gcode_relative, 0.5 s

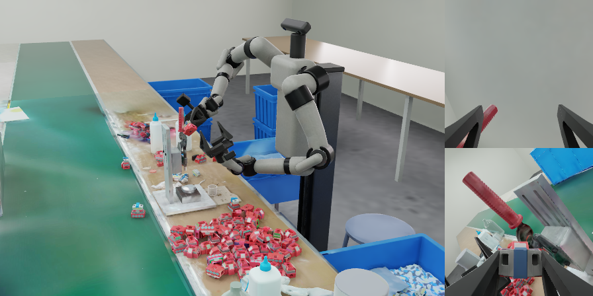R 417 -51 292, 64 77 -4, 55 -50 -67, 37. L 380 93 311, 39 -2 92, -92 -5 39, 70. Camera 940 1687 853, -33 -88 -34, -93 36 0

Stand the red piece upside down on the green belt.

T1 G91 G1 X21.2 Y-34.2 Z-39.2 A-7.5 B-0.7 C-1.8 S0.0
T2 G91 G1 X0.7 Y-0.5 Z-1.7 A0.0 B-0.5 C0.3 S70.1
